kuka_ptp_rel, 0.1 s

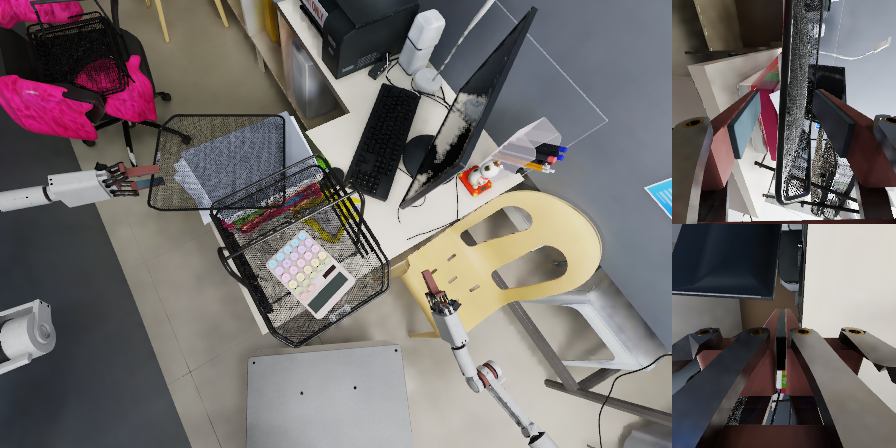R joints 86 -56 -123 -85 39 -36 81, 493 -278 15, 93 34 17, 16 6 -99, 0. L joints -148 -66 88 -15 -86 91 15, 769 424 118, 32 -92 -25, 8 -23 97, 48. Torso joints 429. Base. Head 20 38. Camera 415 58 796, 29 -11 -95, -7 -99 9

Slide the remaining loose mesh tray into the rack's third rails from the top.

R: PTP_REL {A1 -0.35, A2 0.28, A3 0.56, A4 -1.25, A5 0.47, A6 0.95, A7 -0.54}
L: PTP_REL {A1 0.41, A2 0.37, A3 1.25, A4 -0.17, A5 -3.56, A6 0.27, A7 0.00}
L: GRIP(42.8)
SET_torso({t1 -5.0})
